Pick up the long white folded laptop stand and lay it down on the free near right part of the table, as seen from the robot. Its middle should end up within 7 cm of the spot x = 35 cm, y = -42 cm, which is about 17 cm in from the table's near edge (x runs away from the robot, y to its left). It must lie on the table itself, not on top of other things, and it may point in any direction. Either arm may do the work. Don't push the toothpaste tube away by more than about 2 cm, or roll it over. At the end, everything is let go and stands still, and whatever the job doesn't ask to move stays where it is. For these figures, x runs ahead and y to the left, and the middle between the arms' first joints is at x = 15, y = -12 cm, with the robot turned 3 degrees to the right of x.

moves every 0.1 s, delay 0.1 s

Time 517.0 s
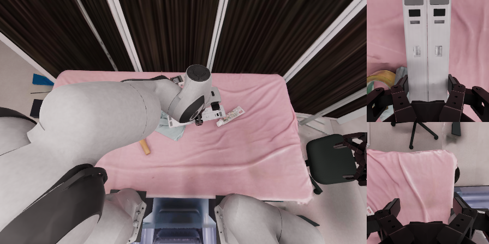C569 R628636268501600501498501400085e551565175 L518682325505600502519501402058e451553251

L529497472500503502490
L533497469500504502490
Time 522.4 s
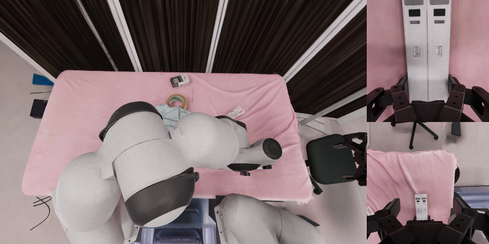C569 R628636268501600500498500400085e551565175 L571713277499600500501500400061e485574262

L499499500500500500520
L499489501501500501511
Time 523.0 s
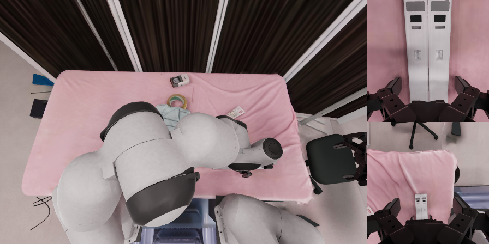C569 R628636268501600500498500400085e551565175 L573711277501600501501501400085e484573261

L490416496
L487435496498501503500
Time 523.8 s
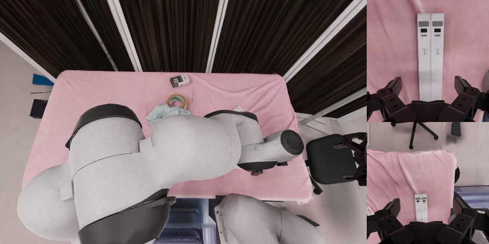C569 R628636268501600500498500400085e551565175 L573690278500600502502502400085e476564255

L491493497
L494493499
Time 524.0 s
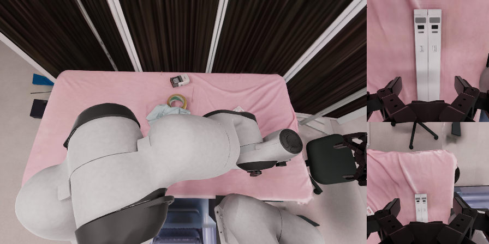C569 R628636268501600500498500400085e551565175 L572690277499600500501500400085e475564255

L497495499
L499498499
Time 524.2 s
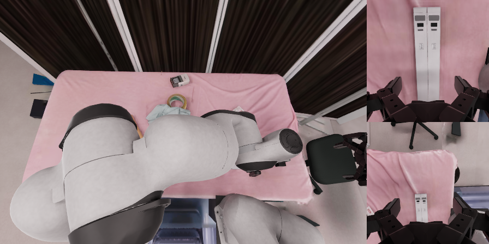C569 R628636268501600500498500400085e551565175 L571689277499600500501500400085e474563254

hold
L501502500
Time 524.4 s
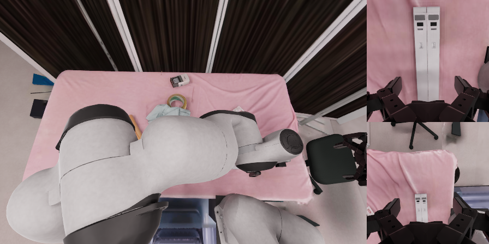C569 R628636268501600500498500400085e551565175 L570688276499600501501501400085e473562254

L502502501
L502502501
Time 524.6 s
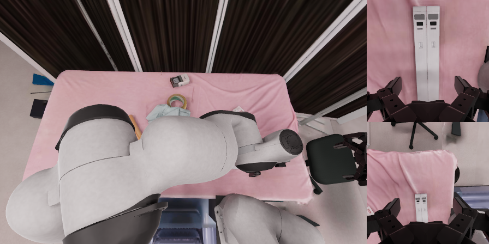C569 R628636268501600500498500400085e551565175 L570688276499600500501500400085e473562254

L502502501
L502502501
L502502501
L502502501
L502502501
L502502501
L502502501
L502501501
L502501501
L503500501
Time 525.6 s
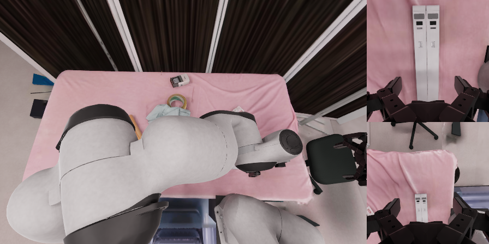C569 R628636268501600500498500400085e551565175 L570688276499600500501500400085e473562254

L503500501
L503500501
L503500501
L502500501
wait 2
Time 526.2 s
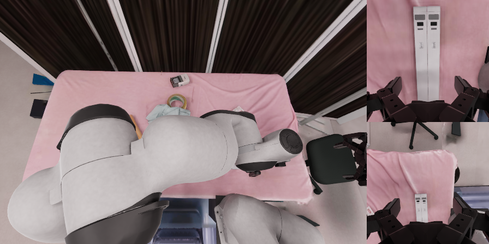C569 R628636268501600500498500400085e551565175 L571688277499600500501500400085e474562254

hold
hold
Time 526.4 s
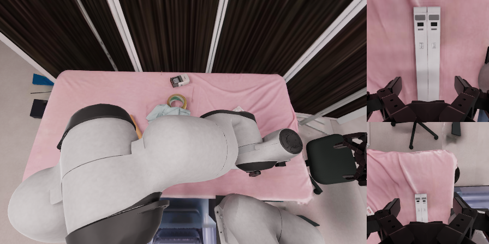C569 R628636268501600500498500400085e551565175 L571689277499600500501500400085e474563254

hold
hold
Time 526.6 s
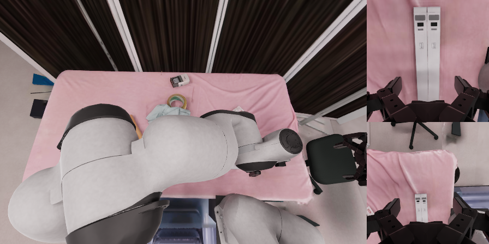C569 R628636268501600500498500400085e551565175 L571689277499600500501500400085e474563254

hold
hold
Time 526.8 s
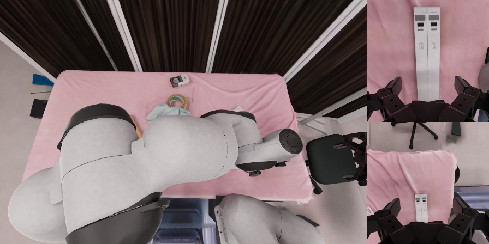C569 R628636268501600500498500400085e551565175 L571689277499600500501500400085e474563254

done
